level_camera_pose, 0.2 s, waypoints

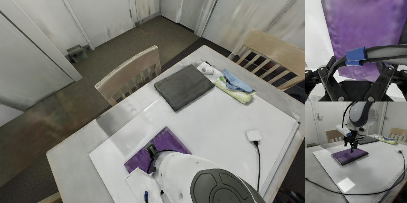R 14 487 -21, -19 98 8, 61 18 -77, 88. Camera 544, 0 89 45, 100 0 0
R504622245481598508561518423088

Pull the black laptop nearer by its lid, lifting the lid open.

R511620257478596518559528424088
